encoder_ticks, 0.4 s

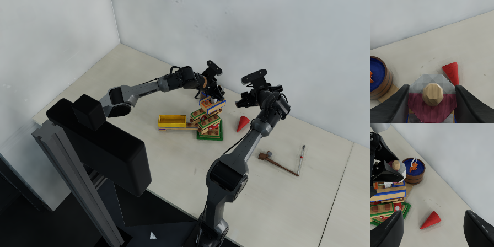R joints -6 91 -97 42 65 -67, 417 -209 376, 61 52 -59, 74 -64 20, 57. L joints -41 123 -123 15 52 -22, 471 -53 256, 65 -29 -71, -41 -91 -1, 40. Camera -346 -411 1176, 51 33 -79, 53 -85 -1
1974,3080,942,2528,2785,1282,57,1585,3450,646,2222,2641,1800,40

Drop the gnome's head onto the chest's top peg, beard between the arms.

1974,3080,942,2528,2785,1282,58,1584,3454,652,2223,2632,1797,0
